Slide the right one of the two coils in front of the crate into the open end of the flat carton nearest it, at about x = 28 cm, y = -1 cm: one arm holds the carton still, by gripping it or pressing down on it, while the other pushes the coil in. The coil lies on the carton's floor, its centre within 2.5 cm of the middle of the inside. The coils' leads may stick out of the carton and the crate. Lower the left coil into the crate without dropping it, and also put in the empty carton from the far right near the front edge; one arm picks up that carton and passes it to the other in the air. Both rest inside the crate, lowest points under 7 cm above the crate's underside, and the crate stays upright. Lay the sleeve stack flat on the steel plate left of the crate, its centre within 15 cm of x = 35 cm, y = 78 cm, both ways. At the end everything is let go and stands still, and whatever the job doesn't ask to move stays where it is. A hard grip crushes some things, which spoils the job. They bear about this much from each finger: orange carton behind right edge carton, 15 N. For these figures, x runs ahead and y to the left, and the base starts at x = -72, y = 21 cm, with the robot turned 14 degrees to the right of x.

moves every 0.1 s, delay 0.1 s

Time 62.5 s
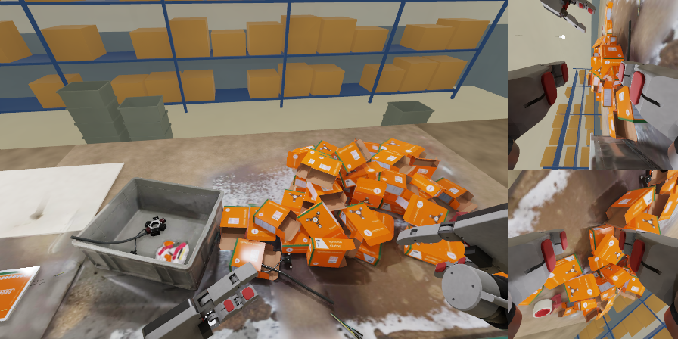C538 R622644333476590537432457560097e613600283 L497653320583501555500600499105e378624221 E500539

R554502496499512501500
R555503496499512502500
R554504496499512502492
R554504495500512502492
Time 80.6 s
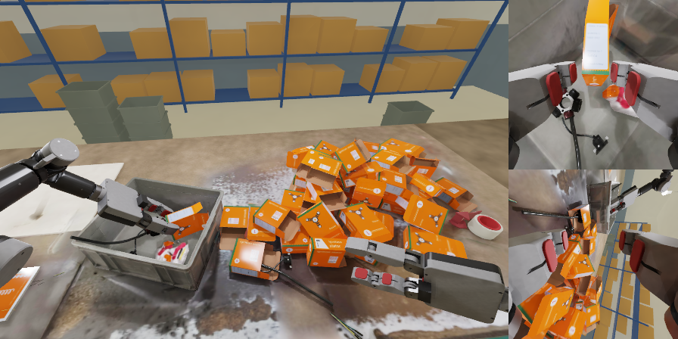C538 R565639326421536549469407519106e657544260 L420669384551582527547500412078e379570299 E500539

R501498500 L496489498
L492478496
L489473496e488489494
L489471494
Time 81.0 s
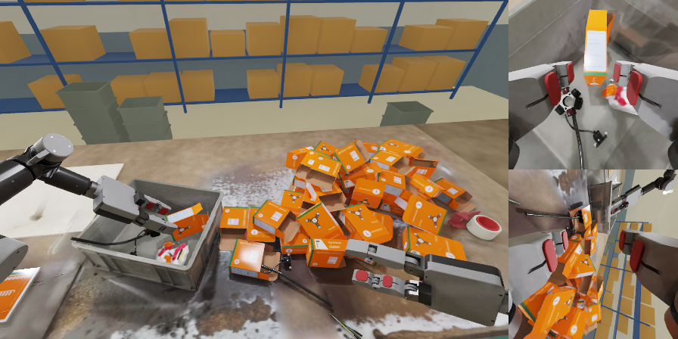C538 R565640326421537549469407520106e657544260 L419662383551582526546499411085e376570298 E500539

L490469495
R500504500 L490469494500500500505
R500505500 L493461497500500500510
R500504500 L494458499500500500507
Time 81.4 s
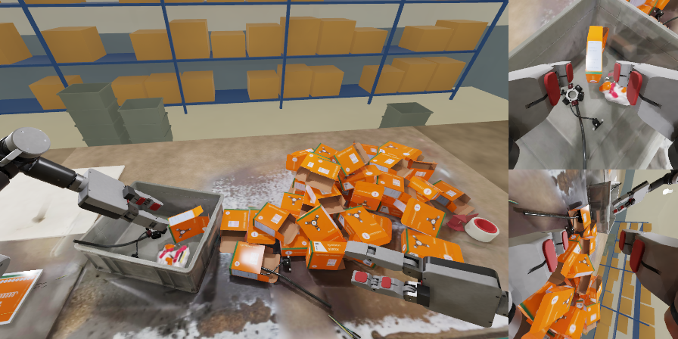C538 R568644325420537547468407520106e661547262 L416653376550582527549499413091e372573290 E500539

R500502500 L495454500501500500508
L495452499501500500507
L495452499501500500509
L496451499500500500506
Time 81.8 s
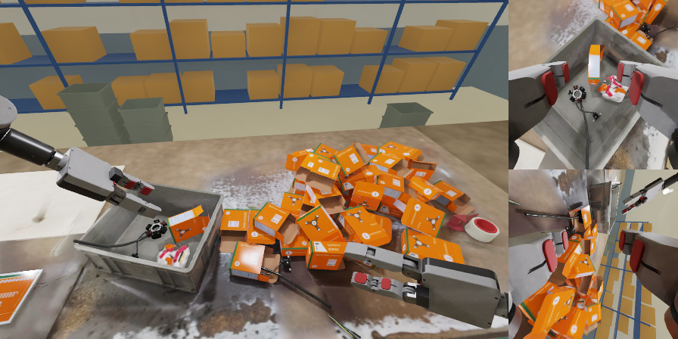C538 R568644325420537547468407519106e661548262 L414632376551582528549500413102e371564290 E500539

L498471500
L500491501e503499501
Le501505500
hold
